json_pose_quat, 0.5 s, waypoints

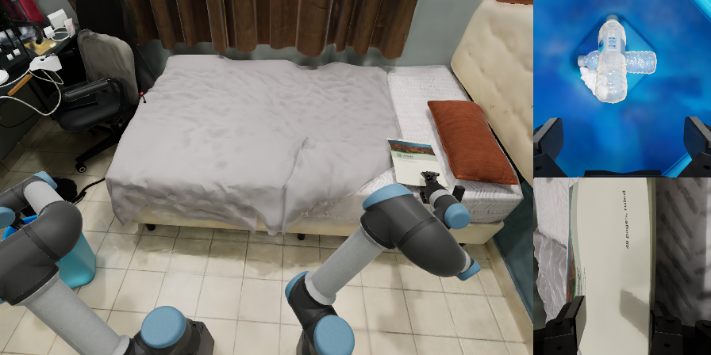R 621 -661 525, 91 -1 -41, -41 2 -91, 41. L 321 924 423, 0 0 -100, -38 -93 0, 85. Camera -211 -69 1475, 64 4 -76, 7 -100 0
{"right": {"position": [0.621, -0.661, 0.525], "rotation": [0.384, -0.588, 0.600, -0.383], "gripper": 0.041}, "left": {"position": [0.321, 0.924, 0.423], "rotation": [0.001, -0.981, 0.192, -0.001], "gripper": 0.085}}

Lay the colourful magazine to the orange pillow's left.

{"right": {"position": [0.633, -0.657, 0.529], "rotation": [0.238, -0.663, 0.668, -0.238], "gripper": 0.085}, "left": {"position": [0.322, 0.925, 0.423], "rotation": [0.001, -0.982, 0.191, -0.001]}}
